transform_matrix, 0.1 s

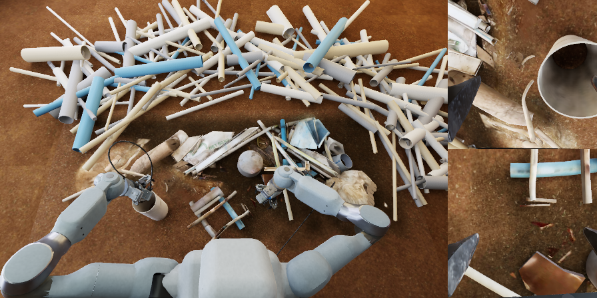R 334 -190 291, -16 21 -97, 81 59 0, 100. L 369 379 410, 18 -21 -96, -87 42 -26, 100. Camera 77 30 1567, 41 -1 -91, -1 -100 1
right matrix: -0.571 0.805 -0.158 0.334 0.778 0.593 0.207 -0.190 0.261 -0.005 -0.965 0.291; gripper: 0.100
left matrix: -0.462 -0.869 0.179 0.369 -0.880 0.424 -0.214 0.379 0.111 -0.256 -0.960 0.410; gripper: 0.100

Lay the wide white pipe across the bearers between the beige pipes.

right matrix: -0.571 0.805 -0.159 0.334 0.778 0.593 0.209 -0.189 0.262 -0.005 -0.965 0.291; gripper: 0.101
left matrix: -0.625 -0.776 0.085 0.371 -0.779 0.614 -0.129 0.382 0.048 -0.147 -0.988 0.412; gripper: 0.101
